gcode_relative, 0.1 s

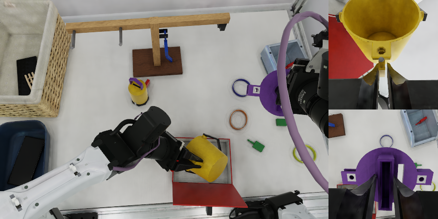R 268 -284 318, 76 -12 -64, -16 -99 -1, 23. L 147 -83 169, -7 -74 -67, 76 -48 45, 8. Camera 68 -4 811, 33 -1 -94, -7 -100 -1

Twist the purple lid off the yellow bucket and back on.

T1 G91 G1 X0.0 Y0.0 Z0.0 A0.0 B0.0 C0.0 S0.0
T2 G91 G1 X1.1 Y0.7 Z-0.4 A-0.4 B0.3 C0.0 S0.0
